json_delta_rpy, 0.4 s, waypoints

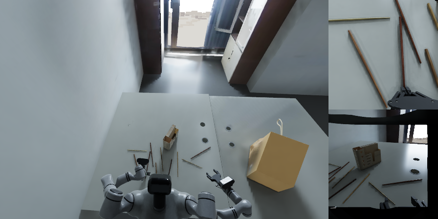R 246 -398 156, 75 36 -55, 42 -91 -2, 62. L 254 150 17, 20 -2 -98, -7 -100 0, 4. Camera -64 -30 1349, 63 2 -78, 3 -100 0

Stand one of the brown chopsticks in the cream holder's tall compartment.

{"left": {"position": {"x": 2.3, "y": 1.2, "z": 19.8}, "rotation": {"roll": -0.1, "pitch": -0.3, "yaw": 0.0}, "grip": 0.00}}
